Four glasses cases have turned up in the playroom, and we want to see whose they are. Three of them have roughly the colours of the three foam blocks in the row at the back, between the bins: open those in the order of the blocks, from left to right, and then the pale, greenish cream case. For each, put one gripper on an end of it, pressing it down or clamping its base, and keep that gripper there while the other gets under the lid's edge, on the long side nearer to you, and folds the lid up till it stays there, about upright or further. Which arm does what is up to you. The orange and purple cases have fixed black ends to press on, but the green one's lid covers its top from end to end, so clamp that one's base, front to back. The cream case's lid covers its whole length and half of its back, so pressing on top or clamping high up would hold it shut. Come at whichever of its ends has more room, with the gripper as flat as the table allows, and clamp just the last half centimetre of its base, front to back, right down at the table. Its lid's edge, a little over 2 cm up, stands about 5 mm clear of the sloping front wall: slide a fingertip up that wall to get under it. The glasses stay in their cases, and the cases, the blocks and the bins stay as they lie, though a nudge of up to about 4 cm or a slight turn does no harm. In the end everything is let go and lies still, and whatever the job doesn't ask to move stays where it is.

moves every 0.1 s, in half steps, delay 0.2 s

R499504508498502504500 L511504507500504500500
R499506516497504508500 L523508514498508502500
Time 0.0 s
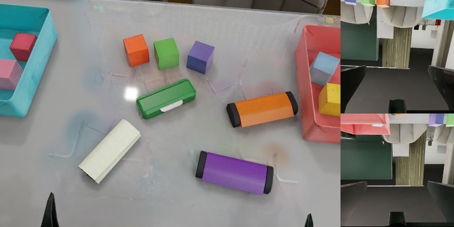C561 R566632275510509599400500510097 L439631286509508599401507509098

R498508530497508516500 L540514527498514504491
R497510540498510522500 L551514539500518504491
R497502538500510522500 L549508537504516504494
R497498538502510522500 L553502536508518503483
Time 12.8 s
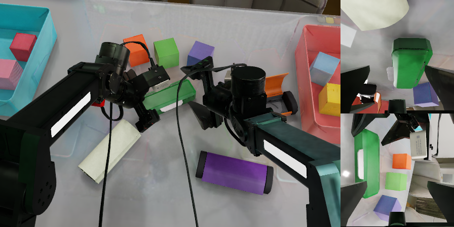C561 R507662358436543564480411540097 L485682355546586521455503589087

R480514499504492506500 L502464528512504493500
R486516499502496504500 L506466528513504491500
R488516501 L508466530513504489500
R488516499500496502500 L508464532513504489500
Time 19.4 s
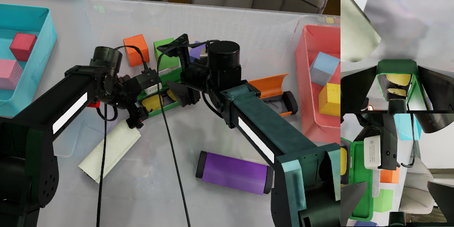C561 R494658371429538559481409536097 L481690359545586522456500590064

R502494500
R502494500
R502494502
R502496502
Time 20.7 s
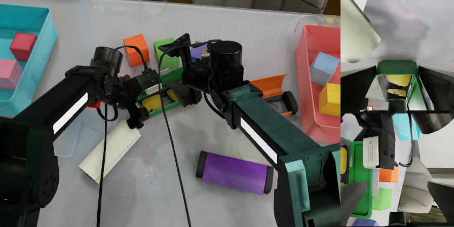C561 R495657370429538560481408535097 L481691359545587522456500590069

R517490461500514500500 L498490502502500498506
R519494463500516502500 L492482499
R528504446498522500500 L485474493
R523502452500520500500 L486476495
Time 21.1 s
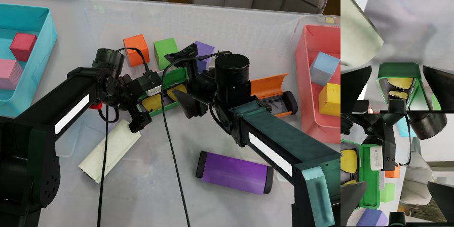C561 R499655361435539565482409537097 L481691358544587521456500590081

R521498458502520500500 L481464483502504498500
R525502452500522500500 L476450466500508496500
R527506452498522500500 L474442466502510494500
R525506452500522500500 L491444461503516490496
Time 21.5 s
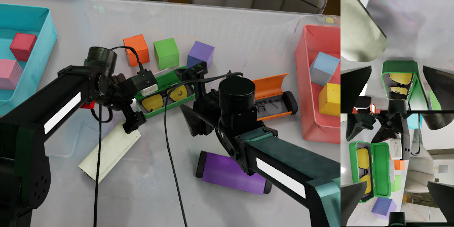C561 R504656351444540573486409539097 L477686355545587521457501590081

R529506452500524500500 L512452447503522488500
R527506452500524500500 L524454440501524486500
R527508450500524500500 L540464445503528486474
R529510448500526500500 L552472446503530484475
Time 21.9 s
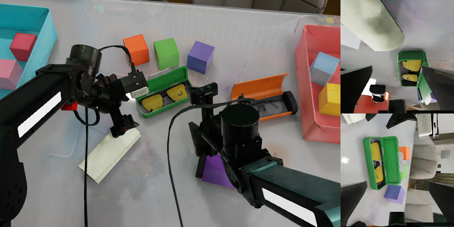C561 R510658340456542579490410542097 L475676347551584517465503594079

R527510454500524500500 L553482450503528484487
R529510454500524500500 L559486452503526484474
R529510452498524500500 L563490456503526484474
R529512452498524500500 L563492460503526484486
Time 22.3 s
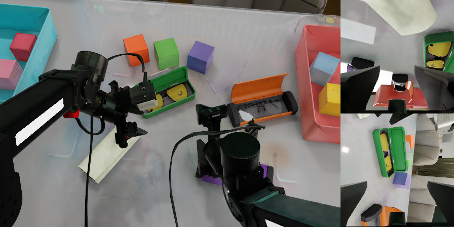C561 R515660330468542585494410543097 L484672337561579508481505598048

R527514452500524500500 L565496459503526484477
R529516452500524500500 L568502461503526484478
R529516450500524500500 L571508459503528484490
R529516454500524500500 L570512461503526484494
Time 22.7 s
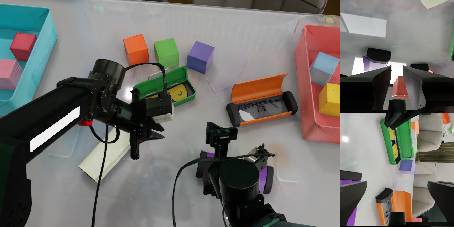C561 R520663321481543588499410544097 L496672329568573499497504600012

R525516458498520500500 L562510468503522486495
R522514466498518500500 L550508475503518488500
R520512471500516500500 L541506481501516490500
R516512475500512500500 L533504484501512492500
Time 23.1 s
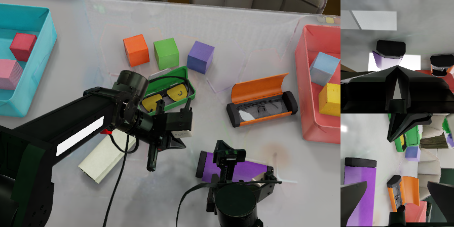C561 R524665312493544590504410544097 L508674322573567489513503599000

R511508485500508502500 L519502489500508494500
R507510487498506500500 L515504491500506494500
R507512487498506500500 L515508491500506496500
R507516485498506500500 L517508491500506496500
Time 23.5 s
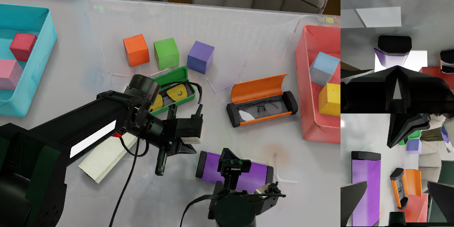C561 R527666309498543590506410543097 L513676320575564485519502598000

R507516487498506500500 L516506493502506496500
R507514487 L514506493502506494500
R507512487498506500500 L514506493502506494500
R507512487 L516506493500504496500
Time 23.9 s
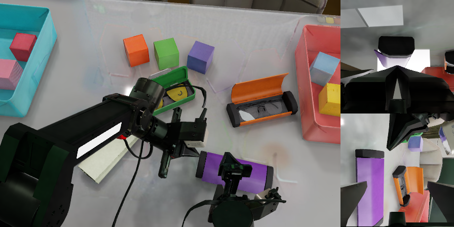C561 R527668307500543590508410543097 L515678319575564483522501598000

R505510492 L512502495
R504508494 L506498498
R504506496
R504506496
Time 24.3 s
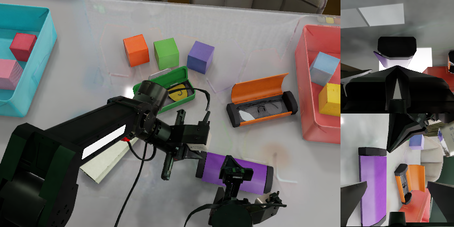C561 R528669306502543590509410543097 L517679318576563482523500597000

R504506496
R504506496
R504506496
R502504496
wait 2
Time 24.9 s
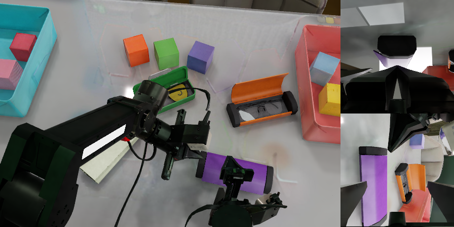C561 R528670306502543590509410543097 L517679318576562481524500597000

hold
hold
R500510500 L500506498
R502518500 L500510498
R502530502 L502516500
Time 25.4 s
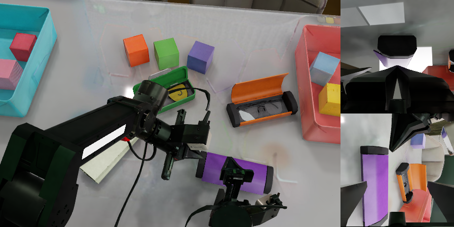C561 R528670306503544590509410544097 L517679318576562481524500597000

R500534506 L502518500
R501526512 L500520500
R499512518 L498518500500500502500
R500504522 L496518498500500504500
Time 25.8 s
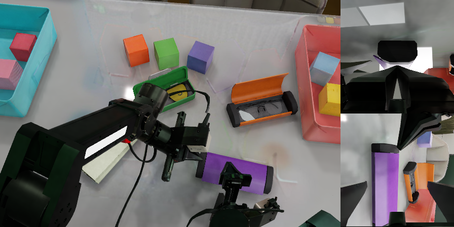C561 R529677305503545589508411545097 L517681318576562481524501597000

R502500524 L492522499501500508500
R502498522 L492522499501500508500
R501498516 L494520498503500508500
R499492508 L492522499503498510500
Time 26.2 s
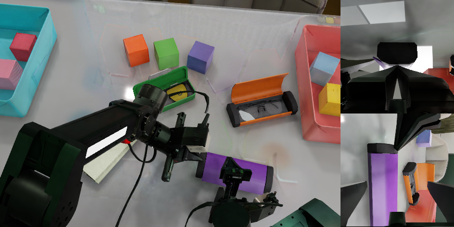C561 R530678309503544590510410543097 L518682318577561480524501597000

R498484504 L492522499503498510500
R498474506 L494520498503498510500
R500472506 L492520499503500510500
R503462512 L492520501501498510500
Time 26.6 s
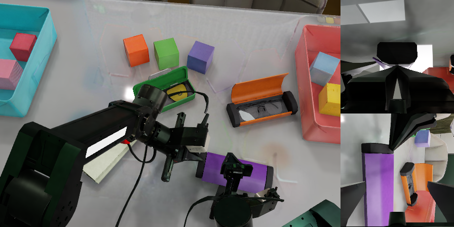C561 R530676311503544590509411544097 L518682318578560480524501597000

R503456518 L492520501501498510500
R506454528 L492518503503498510500
R506454534 L492518503503498510500
R509458541 L490518503501498510500
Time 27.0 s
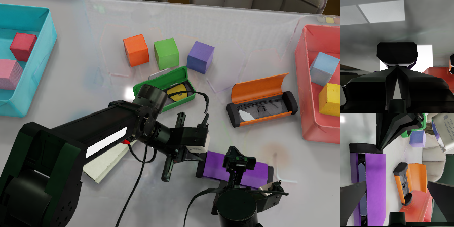C561 R531669313503545589509411544097 L518682318577560481524500597000

R509464545 L490518503501498510500
R510472553 L492518501503498508500
R512478557 L494518500501498508500
R510488553 L492518501501498508500
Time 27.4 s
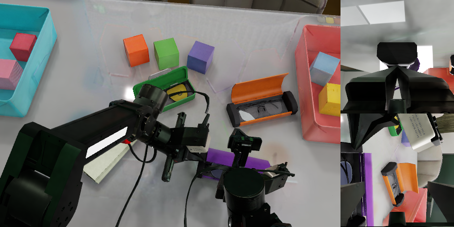C561 R533663320503545589509411544097 L518682318577561481524500597000

R509494547 L492516501501498508500
R507498538 L492518501501498508500
R504498530 L492518501501498508500
R501496520 L492518501501498508500
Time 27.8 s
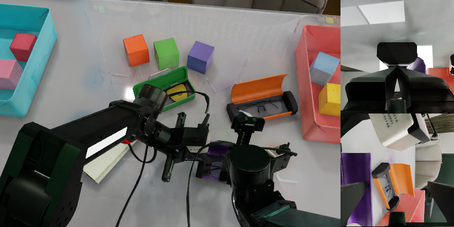C561 R535661328503545589509411545097 L518682318577561481524500597000

R501494512 L492518501501498508500
R496490496 L492518501501498508500
R493484486 L492518501501498508500
R495486488 L492518501501498508500
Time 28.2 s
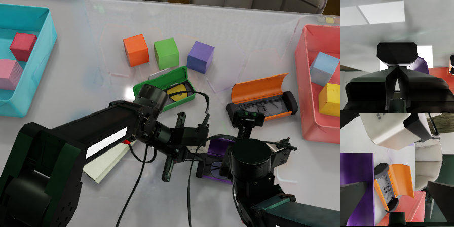C561 R535662331503545589509411545097 L518682318577561481524500597000

R495484490 L492518501501498508500
R497484488 L492518501501498508500
R495484488 L492518501501498508500
R497488490 L492518501501498508500
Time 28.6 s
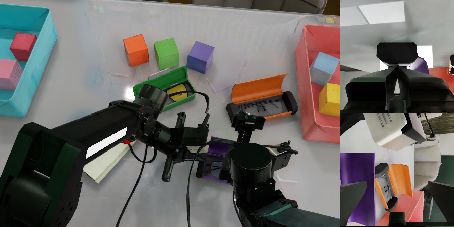C561 R534660328502545589509411544097 L518682318577561481524500597000

R497488490 L492518501501498508500
R495486490 L492518501501498508500
R495486490 L492518501501498508500
R498492494 L492518501501498508500
